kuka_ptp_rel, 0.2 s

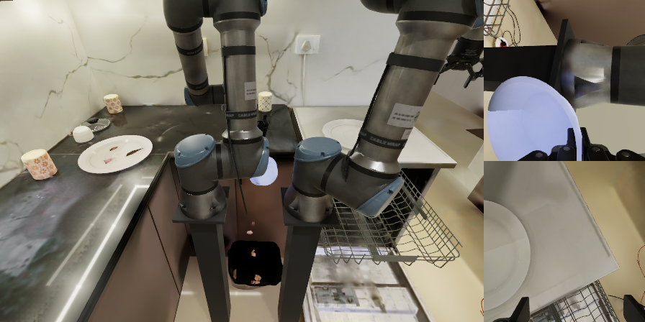R joints -136 -102 -88 -69 94 -21, 344 -699 286, 18 -9 -98, -43 -90 0, 88. L joints -81 -105 -132 -103 71 83, 153 -33 82, -83 -46 -32, -28 -16 95, 8. Camera -560 -2 581, 82 6 -58, 5 -100 -3

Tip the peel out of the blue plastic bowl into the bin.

L: PTP_REL {A1 -0.02, A2 0.10, A3 -0.02, A4 0.00, A5 0.00, A6 -0.04}
L: GRIP(0.0)
